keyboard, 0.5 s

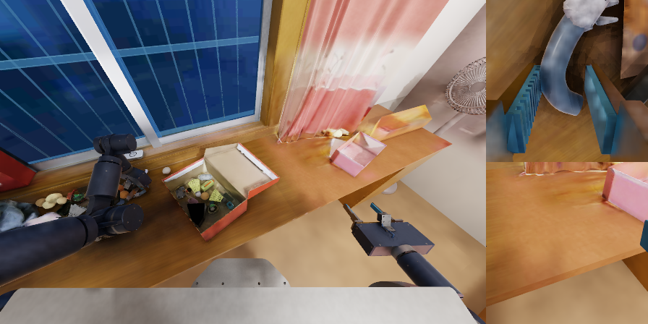R 423 524 229, -1 38 93, 100 -3 2, 91. L -499 693 401, 0 100 0, -93 0 36, 26. Base. Camera 716, 1 77 64, 100 -1 0

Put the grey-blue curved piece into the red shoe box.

L> d3 r22 s2 x26
